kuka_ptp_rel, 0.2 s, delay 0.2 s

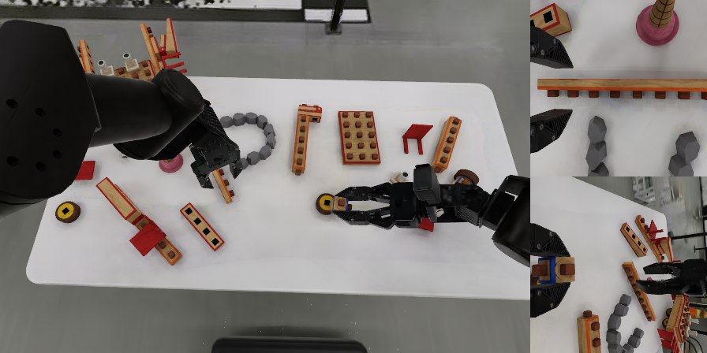R joints -64 -54 103 -87 -51 -13 31, 426 -76 77, 13 85 -51, 99 -16 0, 31. L joints 69 163 22 -75 -163 22 33, 496 196 53, 0 0 -100, 47 -89 0, 53. Camera 213 86 740, 39 1 -92, 2 -100 0

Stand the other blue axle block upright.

R: PTP_REL {A1 0.54, A2 1.85, A3 -0.20, A4 2.40, A5 -0.16, A6 -0.49, A7 0.32}
R: GRIP(0.0)
L: GRIP(52.6)
